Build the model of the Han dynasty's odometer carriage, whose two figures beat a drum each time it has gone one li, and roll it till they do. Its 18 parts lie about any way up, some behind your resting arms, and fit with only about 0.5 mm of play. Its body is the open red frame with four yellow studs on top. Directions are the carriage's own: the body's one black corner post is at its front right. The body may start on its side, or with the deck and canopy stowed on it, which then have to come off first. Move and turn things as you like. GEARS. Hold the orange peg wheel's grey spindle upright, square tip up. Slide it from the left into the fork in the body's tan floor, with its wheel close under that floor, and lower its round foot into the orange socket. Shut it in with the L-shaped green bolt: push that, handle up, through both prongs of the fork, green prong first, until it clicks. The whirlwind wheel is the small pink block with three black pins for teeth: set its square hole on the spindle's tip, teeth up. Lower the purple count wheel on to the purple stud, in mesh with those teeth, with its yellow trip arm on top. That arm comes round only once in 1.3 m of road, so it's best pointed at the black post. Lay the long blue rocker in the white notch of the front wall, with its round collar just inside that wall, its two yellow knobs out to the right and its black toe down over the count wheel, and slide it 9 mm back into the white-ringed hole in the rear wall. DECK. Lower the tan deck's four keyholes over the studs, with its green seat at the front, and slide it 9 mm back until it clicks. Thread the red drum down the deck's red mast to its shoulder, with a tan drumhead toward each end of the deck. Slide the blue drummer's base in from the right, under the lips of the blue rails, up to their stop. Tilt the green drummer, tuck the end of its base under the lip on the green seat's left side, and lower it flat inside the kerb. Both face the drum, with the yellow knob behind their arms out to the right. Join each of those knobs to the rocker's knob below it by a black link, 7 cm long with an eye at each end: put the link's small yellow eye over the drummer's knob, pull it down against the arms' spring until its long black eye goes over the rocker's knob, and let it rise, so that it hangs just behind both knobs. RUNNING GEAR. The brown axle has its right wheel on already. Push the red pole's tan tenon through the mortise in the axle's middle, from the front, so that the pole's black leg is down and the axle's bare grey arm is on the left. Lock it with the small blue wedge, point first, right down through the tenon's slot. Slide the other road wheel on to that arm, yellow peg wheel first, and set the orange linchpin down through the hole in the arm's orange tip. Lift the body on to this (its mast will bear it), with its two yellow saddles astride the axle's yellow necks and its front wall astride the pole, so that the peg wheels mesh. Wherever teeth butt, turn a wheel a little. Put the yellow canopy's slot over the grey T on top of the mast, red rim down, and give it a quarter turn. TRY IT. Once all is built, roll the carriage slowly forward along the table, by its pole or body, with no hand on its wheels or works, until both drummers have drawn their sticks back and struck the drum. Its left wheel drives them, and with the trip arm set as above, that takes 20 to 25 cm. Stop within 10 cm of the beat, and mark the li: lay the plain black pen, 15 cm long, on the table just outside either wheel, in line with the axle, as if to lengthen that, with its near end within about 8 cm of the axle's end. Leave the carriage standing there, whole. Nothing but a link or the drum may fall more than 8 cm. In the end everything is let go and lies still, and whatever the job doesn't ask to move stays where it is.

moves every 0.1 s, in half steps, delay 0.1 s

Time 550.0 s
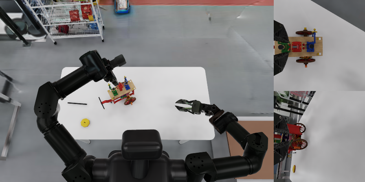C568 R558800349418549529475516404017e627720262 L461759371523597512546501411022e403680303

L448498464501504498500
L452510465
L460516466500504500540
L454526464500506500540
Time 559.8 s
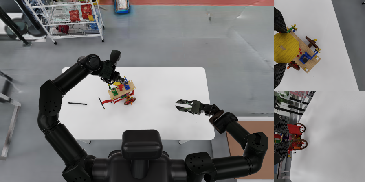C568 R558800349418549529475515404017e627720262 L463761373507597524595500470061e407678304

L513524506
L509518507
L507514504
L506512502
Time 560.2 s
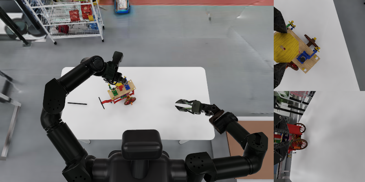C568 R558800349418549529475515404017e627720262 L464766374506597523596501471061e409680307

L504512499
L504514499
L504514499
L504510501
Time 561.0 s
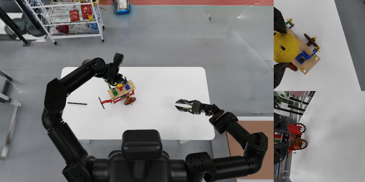C568 R558800349418549529475515404017e627720262 L465770374506597523596501471061e408683308

L502496501
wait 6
L502500501
L504498499
L504502499
L502504501
L502506501
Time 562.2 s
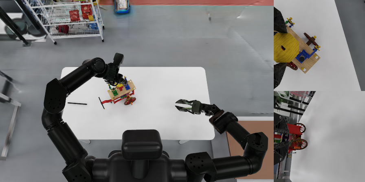C568 R558800349418549529475515404017e627720262 L465770374507597523596500471061e408683308

L502508501
L500508500
L500508500
L502508501
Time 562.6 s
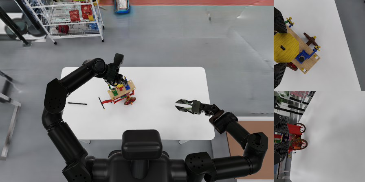C568 R558800349418549529475515404017e627720262 L465771374507597523596500471061e408684308

L502510501
L502508501
L501504498
hold
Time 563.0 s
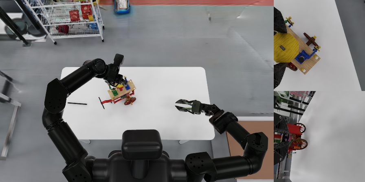C568 R558800349418549529475515404017e627720262 L465772374507597523596500471061e408684308

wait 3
L499504502
L500506500
L502506501
L502506501
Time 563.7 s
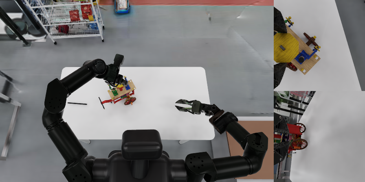C568 R558800349418549529475515404017e627720262 L465772374507597523596500471061e408684308

L501506498501514498490
L501504498500528500490
L499504496498534499490
L501504496498536501490
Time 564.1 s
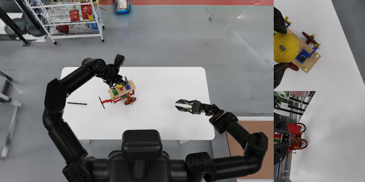C568 R558800349418549529475515404017e627720262 L466773374511597523591500459062e408685308

L501504496498534501490
L503504497500534500490
L504504495500536500490
L502504492498536499490
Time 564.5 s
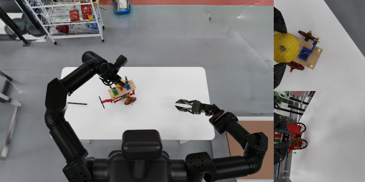C568 R558800349418549529475515404017e627720262 L466773375517597519575500434062e410687310

L502504492498536501490
L502504492498536501490
L502504492498536501490
L500504492498536499490
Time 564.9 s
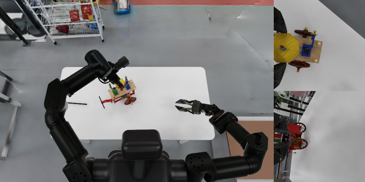C568 R558800349418549529475515404017e627720262 L466773374520597515558500419062e409687309

L498504493500536500490
L498504493499534502490
L498504493498534501490
L495504494498536501490
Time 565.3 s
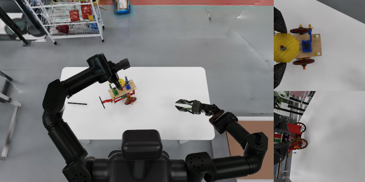C568 R558800349418549529475515404017e627720262 L466772374523597509535500406062e408685308

L495504494499536502490
L495506494499534502490
L495506494499534502490e490512499
L495504496498534499490e491516502
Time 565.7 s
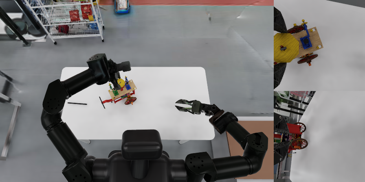C568 R558800349418549529475515404017e627720262 L466772373524597503509501400062e407684307

L499504496498534499490
L496504499500534500490
L496504499498534501490
L494504498498534501490
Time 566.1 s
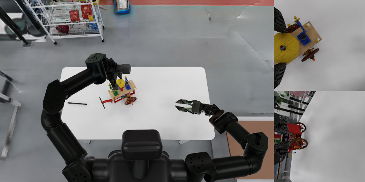C568 R558800349418549529475515404017e627720262 L466772373524597496483500401062e406686307

L496506501500520500490
L496506501
L496504501
L496504501
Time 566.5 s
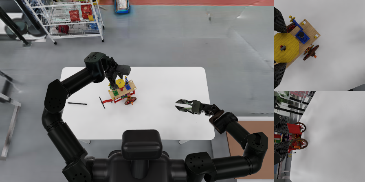C568 R558800349418549529475515404017e627720262 L466772373524597493471500404062e406687308

L496504499
L496504499
L496504499
L496504499
L496504499
L496504499
L498504499
L498504499
L499504498
L499504498
L499504498
L499504498499500502514
L499504498499500502511
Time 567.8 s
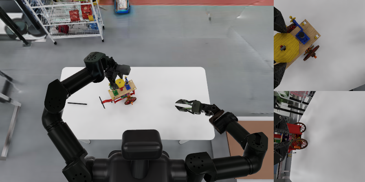C568 R558800349418549529475515404017e627720262 L466772373524597493471500404062e406687308

L499502498499500502509
L504494499
L506494502
L503494503
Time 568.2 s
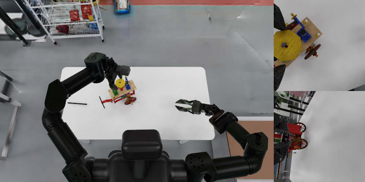C568 R558800349418549529475515404017e627720262 L465774372523597492472499404071e406687308

L503496503
L499488502
L497482503
L495472503
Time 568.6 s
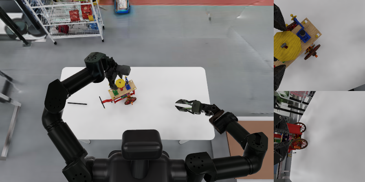C568 R558800349418549529475515404017e627720262 L465772373523597493471499404071e406687308

L491466504
L488454505
L488448507
L492468506
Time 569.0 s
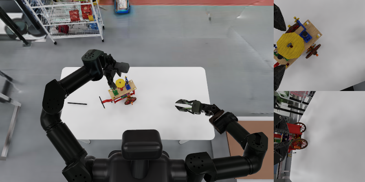C568 R558800349418549529475515404017e627720262 L464765373522597492471499404071e406684307

L497488503
hold
hold
L490486499498496499500
L482470499498492499500
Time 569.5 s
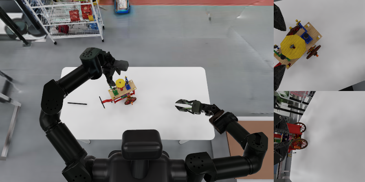C568 R558800349418549529475515404017e627720262 L463762373523597493472499404071e405683306

L466480494502480499500
L456502485502470499500
L451532474500468500460
L456548473500470500460
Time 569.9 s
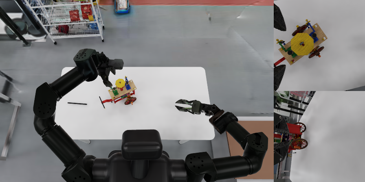C568 R558800349418549529475515404017e627720262 L455761371525597498490501400065e399682301

L467542476498480499463
L469544477498480499482e467528484
L467554478500476500493e464536481
L468558474498478499500
